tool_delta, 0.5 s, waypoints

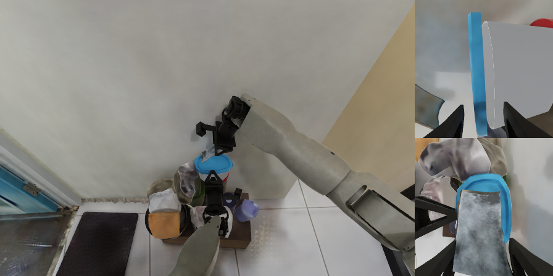R 32 629 460, -32 95 -2, -4 0 100, 51. L 18 737 399, -3 18 98, -1 98 -18, 39. Base. Camera 1318, 0 78 63, 100 1 0

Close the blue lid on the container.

R500500500500500500497 L501500503501500500461
